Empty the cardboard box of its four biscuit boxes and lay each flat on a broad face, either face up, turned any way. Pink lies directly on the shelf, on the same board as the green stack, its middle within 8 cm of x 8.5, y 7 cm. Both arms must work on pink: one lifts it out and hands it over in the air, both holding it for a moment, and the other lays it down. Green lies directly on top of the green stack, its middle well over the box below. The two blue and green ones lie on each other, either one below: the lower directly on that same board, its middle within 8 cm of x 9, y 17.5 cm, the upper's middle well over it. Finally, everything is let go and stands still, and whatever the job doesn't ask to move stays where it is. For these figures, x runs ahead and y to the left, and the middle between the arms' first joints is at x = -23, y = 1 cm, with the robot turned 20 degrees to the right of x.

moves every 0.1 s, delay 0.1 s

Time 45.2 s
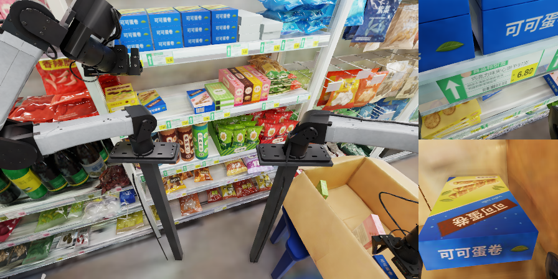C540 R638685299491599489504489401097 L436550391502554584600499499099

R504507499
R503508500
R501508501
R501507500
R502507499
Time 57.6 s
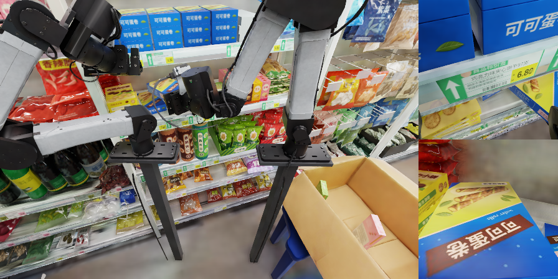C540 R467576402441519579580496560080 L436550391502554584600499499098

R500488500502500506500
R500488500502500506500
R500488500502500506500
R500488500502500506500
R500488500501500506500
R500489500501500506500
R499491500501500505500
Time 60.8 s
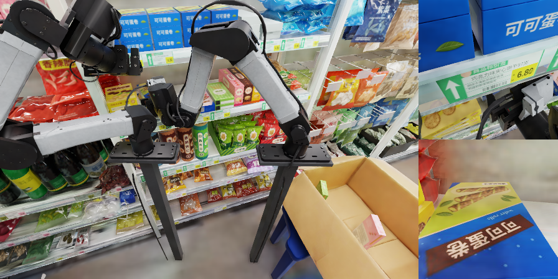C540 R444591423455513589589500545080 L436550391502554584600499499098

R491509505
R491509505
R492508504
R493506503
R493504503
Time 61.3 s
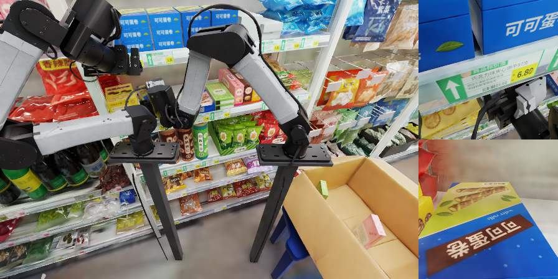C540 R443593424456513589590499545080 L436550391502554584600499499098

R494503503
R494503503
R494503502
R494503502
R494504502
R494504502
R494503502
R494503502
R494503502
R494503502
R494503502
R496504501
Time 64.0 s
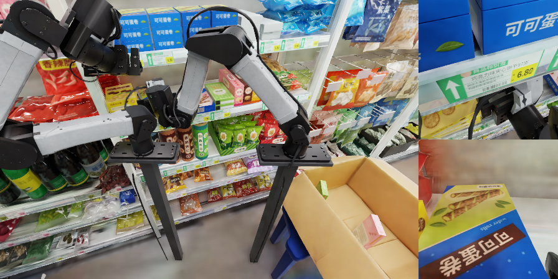C540 R443594426458513590591501542097 L436550391502554584600499499098

R496501496
R497499492
R498497489500497499500
R501494484500496499500
R505491479500495500500
R508487472500494499500
R510479467501492500500
R514475467502492499500
R517472469503491498500
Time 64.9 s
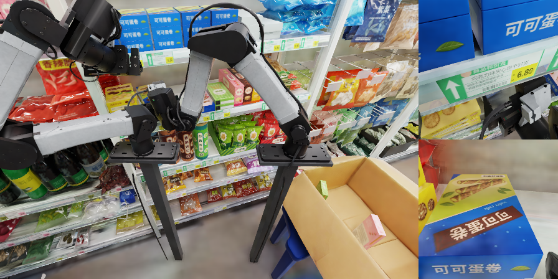C540 R446595419455516588589498546097 L436550391502554584600499499098

R525471473504492494500
R530471476505492491500
R539472479504493488500
R545476481502493486500
R554483483498494483500
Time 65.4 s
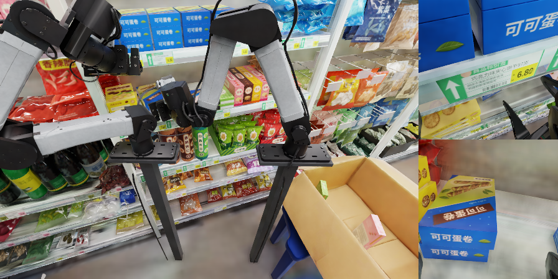C540 R458587412452518586586490550097 L436550391502554584600499499098

R559489484495494481500
R562497485492495480494
R564504485489495480494
R565511487486497481487
R565516487484498481487
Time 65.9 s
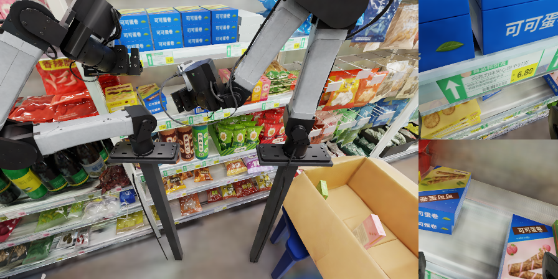C540 R479577408452529583582481554090 L436550391502554584600499499098

R565520486482499482487
R567525485481499481487
R571530484479499481491
R574534483477500481500
R577538481475501482500
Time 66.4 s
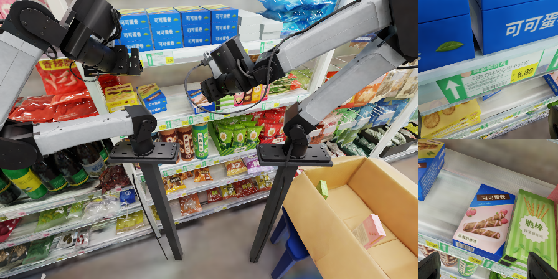C540 R501573407458547577582483555069 L436550391502554584600499499098

R578542479473501482500
R576545477473503484500
R572546475473503485500
R565546474473502487500
R559546474474502489500
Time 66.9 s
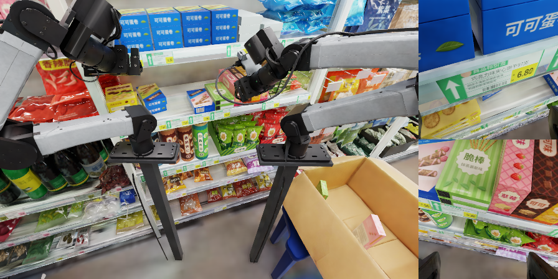C540 R531580407476569568588487545069 L436550391502554584600499499098

R553545474475502491500
R547545474477501492500
R545543476478501494500
R543542477479501495500
R544540478479501497500
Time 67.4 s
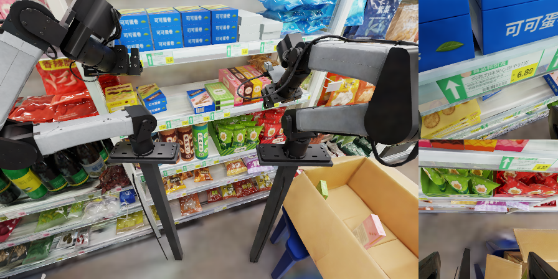C540 R558592404498586551596487526069 L436550391502554584600499499098

R544537479481501498500
R547534479483501500500
R550531482486501500500
R555528482489501501500
R560524483491500501500
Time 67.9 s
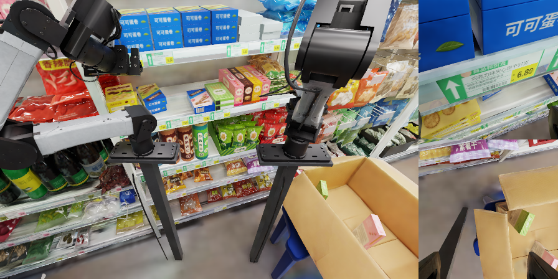C540 R582607393506598521599492508069 L436550391502554584600499499098

R565521482494500501500
R569521481496499500500
R568525473497499500500
R565528466496499500500
R561531460496499500500
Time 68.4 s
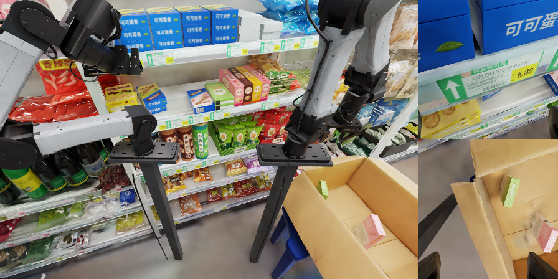C540 R609619381500600507600500491069 L436550391502554584600499499098

R558533456495499500500
R555536452495499500500
R551538450495499501500
R547540449496499501500
R542542449497499501500
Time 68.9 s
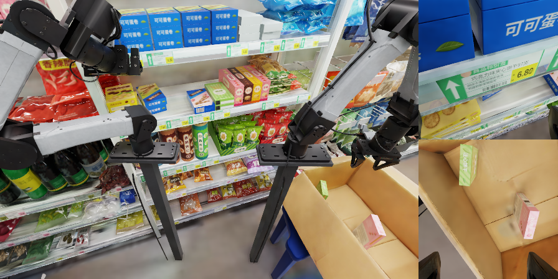C540 R635635361499600503598501480069 L436550391502554584600499499098

R536544452498499501500
R532546455498499502500
R525547464499499502500
R519547471500499502500
R508540481500498503500
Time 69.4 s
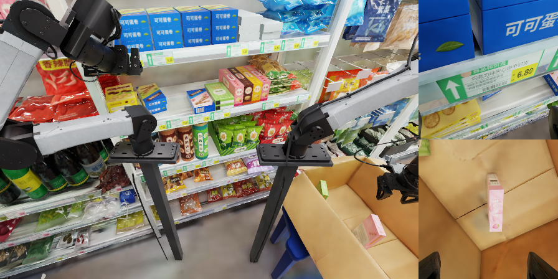C540 R654654341501600500596499473069 L436550391502554584600499499098

R501534489500497504500
R496522496500497504500
R494514500501497504500
R491507501501497504500
R490505502501497504500
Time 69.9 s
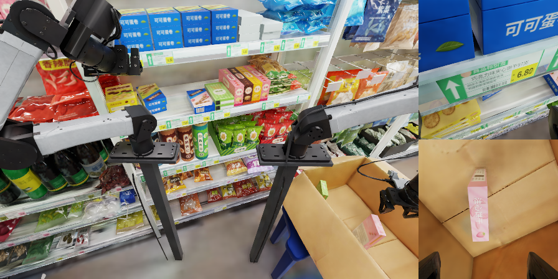C540 R658665336501600499596498471069 L436550391502554584600499499098

R488504502501496504500
R488504503501496505500
R487504503501496505500
R487504503501497505500
R486504503501497505500
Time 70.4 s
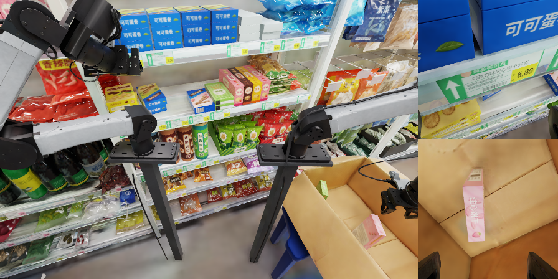C540 R659665336502600499596498472069 L436550391502554584600499499098

R486504503501497505500
R485504503501497505500
R485504503501497505500
R485504503501497505500
R485504504501497505500
R485504504501497505500
R486504504501497505500
R486504503501498505500
R486504503501498505500
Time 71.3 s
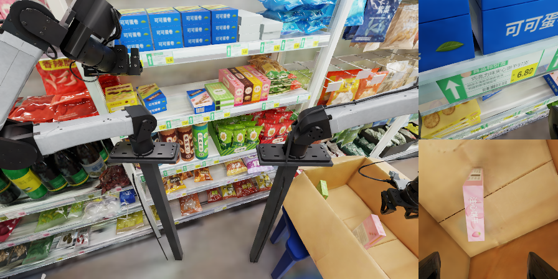C540 R659665336502600499596498472069 L436550391502554584600499499098

R486504504501498505500
R486504504501498505500
R486504503501498505500
R486504503501498505500
R486504503501498505500
R486504503501498505500
R486503503501498505500
R486503503501498505500
R487503503501499504500
R487502503501499504500
R487508502501499504500
R487515501500499503500
R488525500
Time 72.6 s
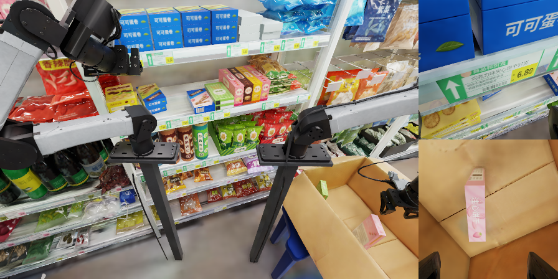C540 R658666336501600500596499474069 L436550391502554584600499499098

R491531498
R498529497
R508523496499499497500
R513513496499499496500
R513507497499499496500
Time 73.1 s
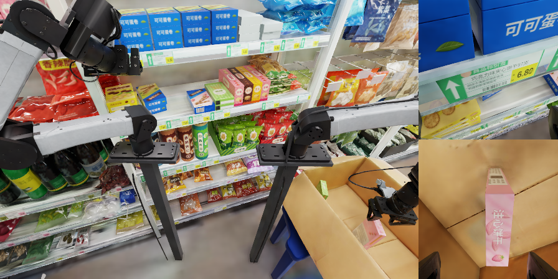C540 R653678336497600500596503474069 L436550391502554584600499499098

R509503498499499497500
R505501499
R503501499
R502500499
R502500500
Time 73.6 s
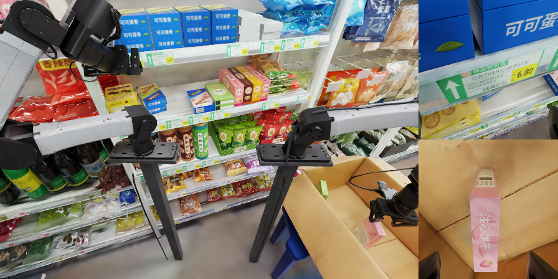C540 R655679335499600500597501474069 L436550391502554584600499499098

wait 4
R501503500
R501506500
R501507500
R502508500
R503507500
R504506500
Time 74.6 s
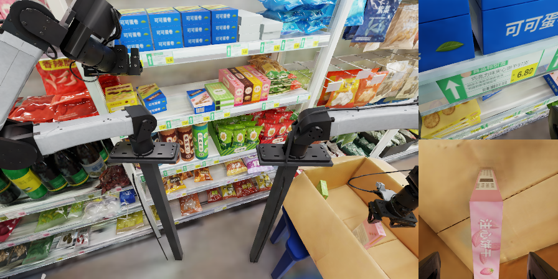C540 R655681335499600500597501474069 L436550391502554584600499499098

R503506500500500500500
R502507500
R502506500
R500507501
R500507501
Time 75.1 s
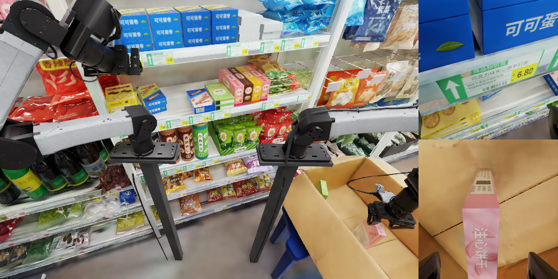C540 R656684335499600500597501474069 L436550391502554584600499499098

R501506501501500501500
R502507500
R502507500
R499506501
R496507501
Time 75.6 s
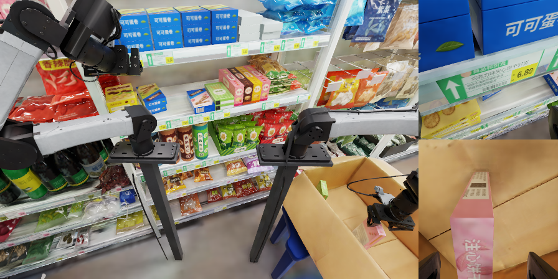C540 R657687335500600500597500474069 L436550391502554584600499499098

R496508501
R497506500
R498506500
R500507500
R501506500
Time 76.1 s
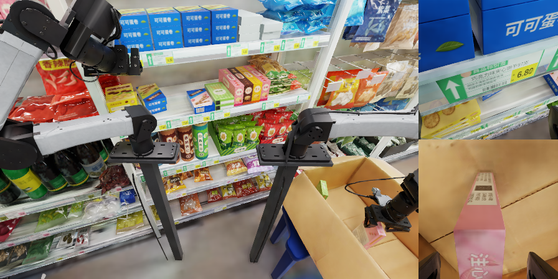C540 R656690335499600500597501475069 L436550391502554584600499499098

R499504500
hold
R500500500500500501494
R500500500500500501494
R499500500500500501487
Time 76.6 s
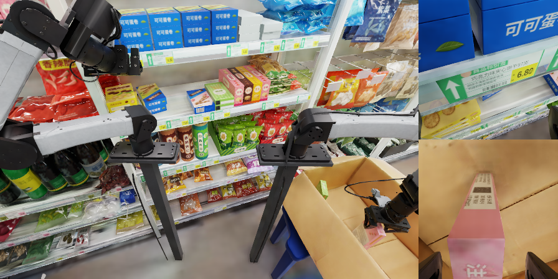C540 R656691335499600500597501475064 L436550391502554584600499499098

R498500500500500501487
R497500501500500501487
R497500501500500501487
R497500501500500501487
R497500501500500501487
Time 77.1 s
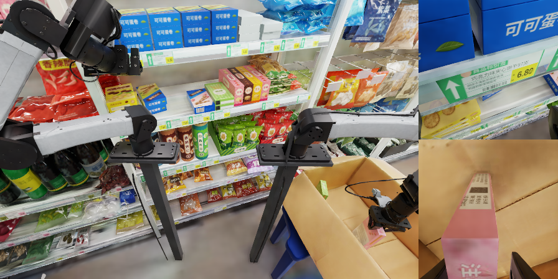C540 R657691335499600500597501475040 L436550391502554584600499499098

R497500501500500501487
R497500501501500501487
R497500501501500501487
R497500501501500501487
R497500501500500501488
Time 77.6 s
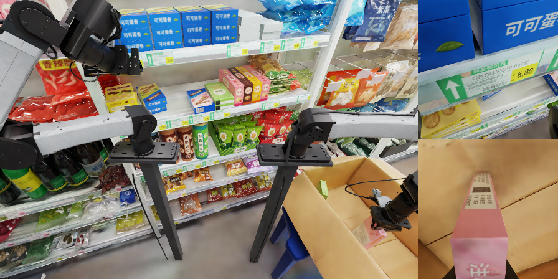C540 R657691335499600500597501475020 L436550391502554584600499499098

R497500500500500501489
R497500500500500501494
R497500501500500501494
R497500501500500501494
R497500501500500501504
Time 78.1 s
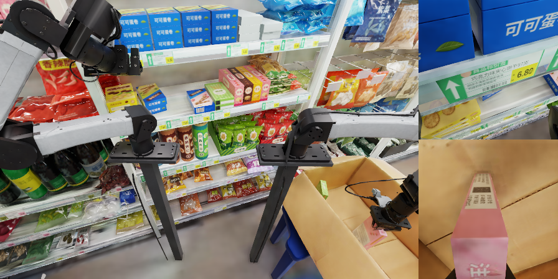C540 R657691335499600500597501475018 L436550391502554584600499499098

R497500501
R497500501
R497500501
R497500501
R497500501
R497500501
R497500501
R500500500
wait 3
R500493500
R500487500
R497475501500500502500
R494462502501500504500
R495446505501499507500
R502434506501499507500
R499425513502498511500
R489423522503498515500
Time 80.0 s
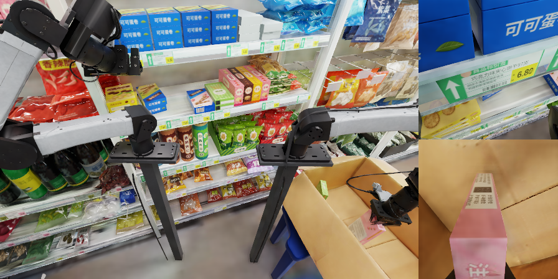C540 R651680336490599502596510475018 L436550391502554584600499499098

R474422534505497521500 L511505496496507499500
R462421542505497525500 L523510492492514498500
R452420547506497527500 L542515486486524496500
R447418550506498528500 L557518481483532495500
R440422553507499529500 L568519482483537494500
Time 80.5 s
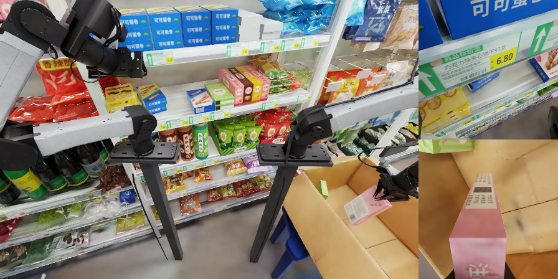C540 R645656348469595502594531483018 L441553389513560579599496487098

R436426554507500530500 L575519484483540494500
R427435554507500532500 L580517489486541494500
R421442552507500534500 L582515491489541494500
R415448550506500535500 L586516493493541494500
R413452548506501536500 L587516494497541493500
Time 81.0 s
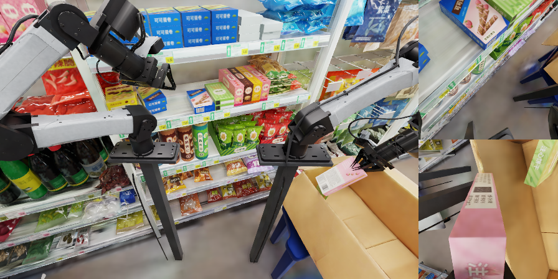C540 R622638366440580503580560493018 L465562385542574553585488449098

R412454546505501536500 L586517495501542492500
R412454544505502536500 L584517496504542490500
R410454540504502537500 L579518497508542487500
R409454536502503538500 L574518497511543485500
R409453532501503539500 L565518499515541484500
